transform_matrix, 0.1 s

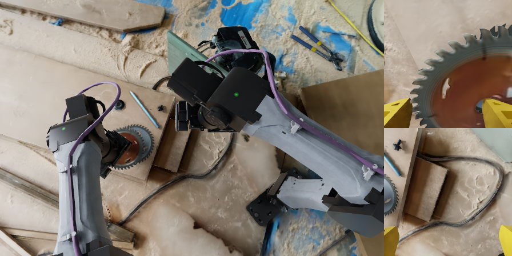R 277 -137 201, 22 1 -97, -57 -81 -14, 87. L 367 100 101, 2 4 -100, 31 -95 -3, 57. Camera 149 -9 770, 22 -16 -96, -61 -79 -1
right matrix: 0.791 -0.569 0.225 0.277 -0.586 -0.811 0.009 -0.137 0.177 -0.139 -0.974 0.201; gripper: 0.087
left matrix: 0.949 0.314 0.016 0.367 0.313 -0.949 0.040 0.100 0.027 -0.033 -0.999 0.101; gripper: 0.057

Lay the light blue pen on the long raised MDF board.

right matrix: 0.702 -0.672 0.237 0.240 -0.684 -0.728 -0.039 -0.165 0.198 -0.135 -0.971 0.211
left matrix: 0.948 0.317 0.004 0.370 0.317 -0.948 -0.002 0.080 0.003 0.003 -1.000 0.092; gripper: 0.052
